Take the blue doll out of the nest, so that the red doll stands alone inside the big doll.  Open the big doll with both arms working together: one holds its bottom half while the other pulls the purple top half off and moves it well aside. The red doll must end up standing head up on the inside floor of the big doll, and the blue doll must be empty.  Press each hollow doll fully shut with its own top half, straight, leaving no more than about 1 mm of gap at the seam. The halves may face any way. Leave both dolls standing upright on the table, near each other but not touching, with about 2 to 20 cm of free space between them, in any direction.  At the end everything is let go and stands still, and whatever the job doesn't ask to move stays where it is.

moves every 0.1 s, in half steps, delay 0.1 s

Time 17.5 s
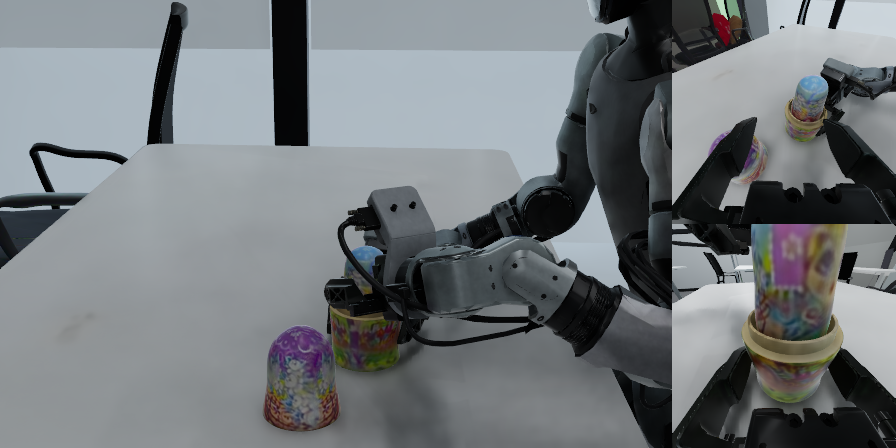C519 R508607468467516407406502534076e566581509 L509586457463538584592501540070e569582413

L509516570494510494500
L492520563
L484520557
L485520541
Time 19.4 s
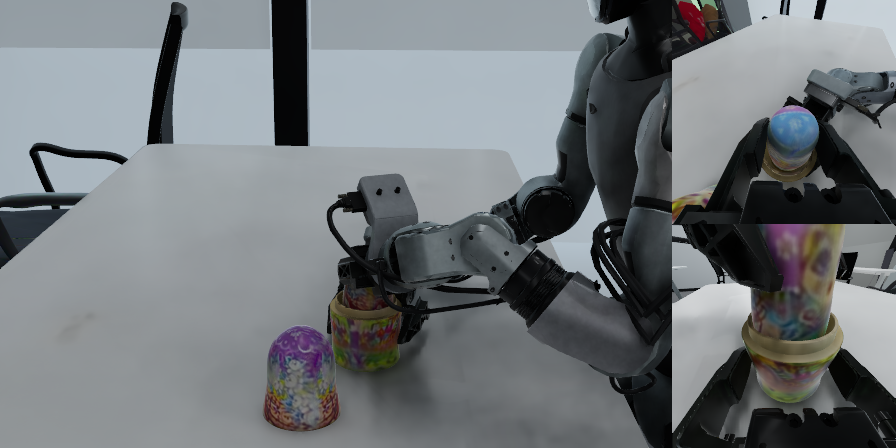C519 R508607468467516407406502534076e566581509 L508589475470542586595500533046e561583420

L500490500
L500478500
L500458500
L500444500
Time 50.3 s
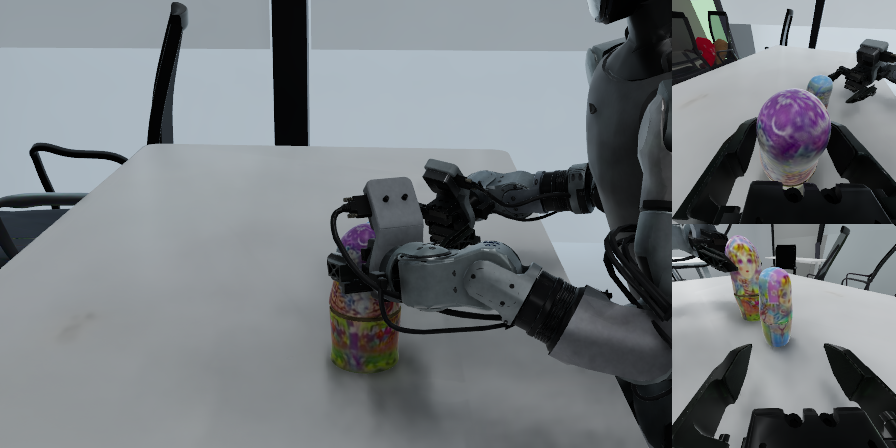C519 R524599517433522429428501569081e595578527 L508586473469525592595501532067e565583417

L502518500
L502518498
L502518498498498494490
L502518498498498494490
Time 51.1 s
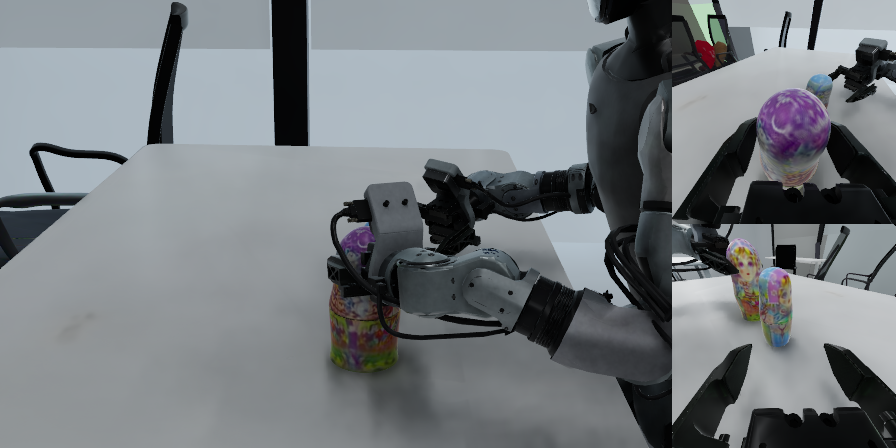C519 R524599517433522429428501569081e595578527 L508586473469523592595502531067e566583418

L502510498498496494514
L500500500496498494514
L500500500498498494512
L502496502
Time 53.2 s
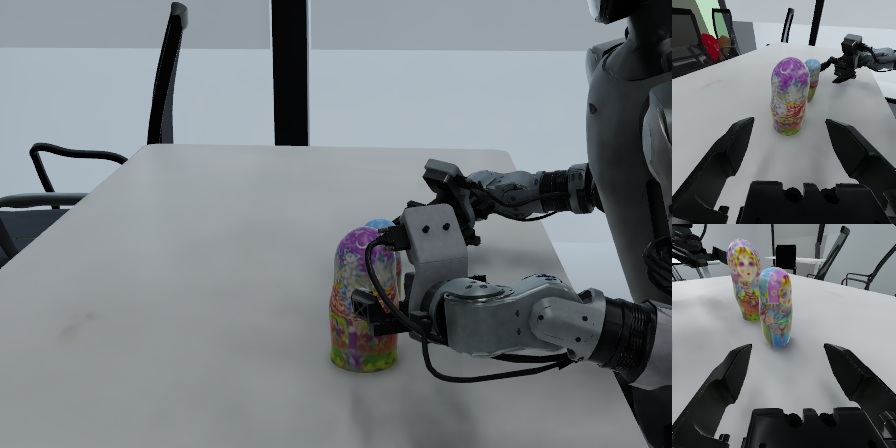C519 R524599517433522429428501569081e595578527 L516585450468526591594500533080e577579407

hold
hold
hold
hold
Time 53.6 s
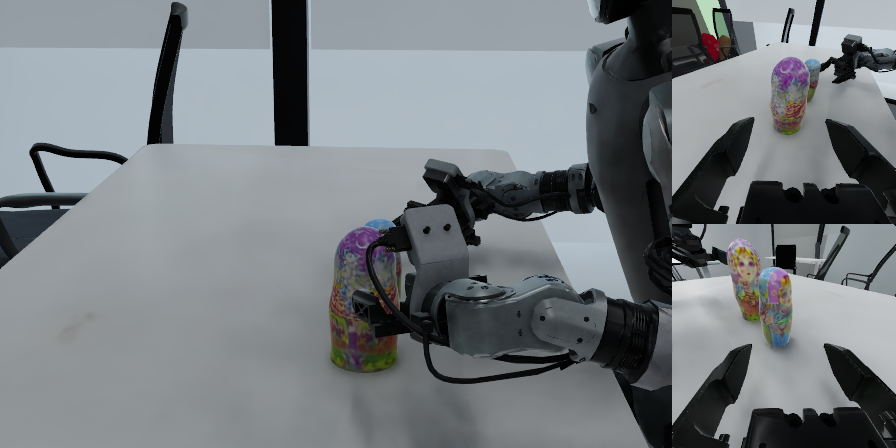C519 R524599517433522429428501569081e595578527 L516585450468526591594500533080e577579407

hold
hold
hold
hold
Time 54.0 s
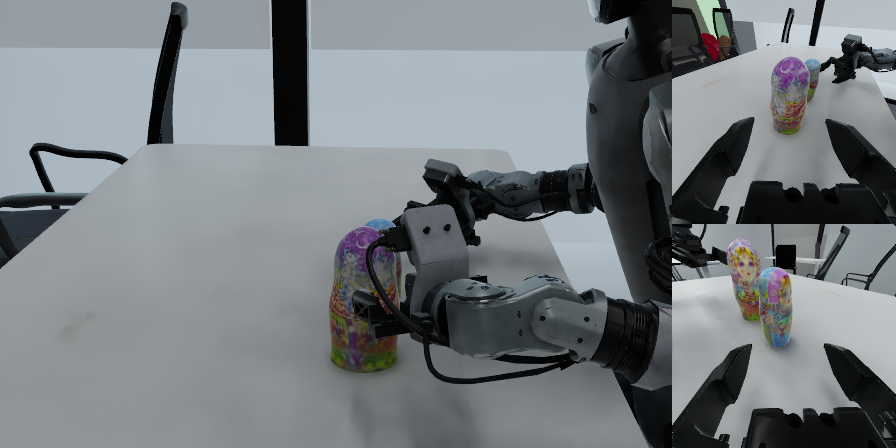C519 R524599517433522429428501569081e595578527 L516585450468526591594500533080e577579407

hold
hold
hold
hold
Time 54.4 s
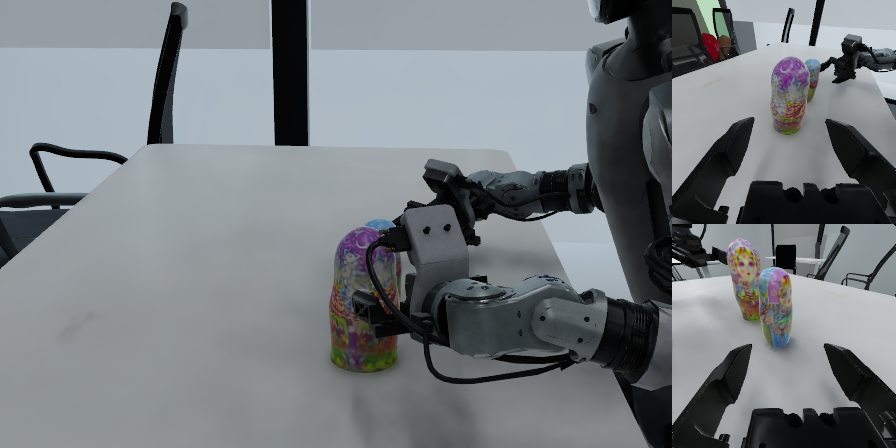C519 R524599517433522429428501569081e595578527 L516585450468526591594500533080e577579407

hold
hold
hold
hold
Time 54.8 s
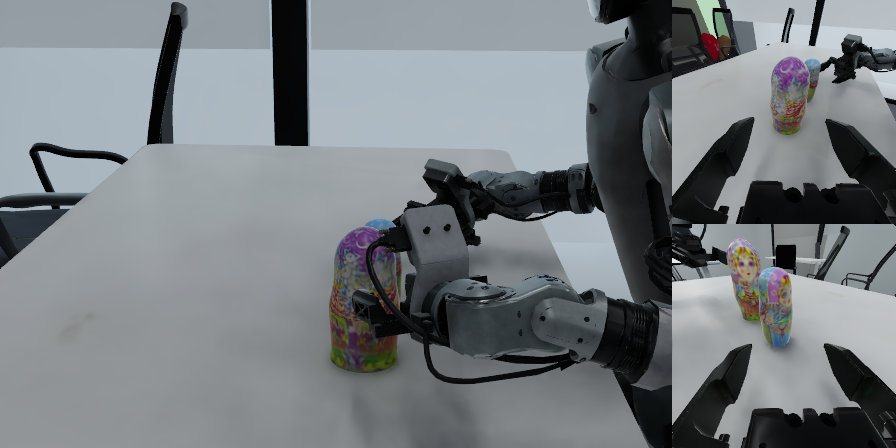C519 R524599517433522429428501569081e595578527 L516585450468526591594500533080e577579407

done
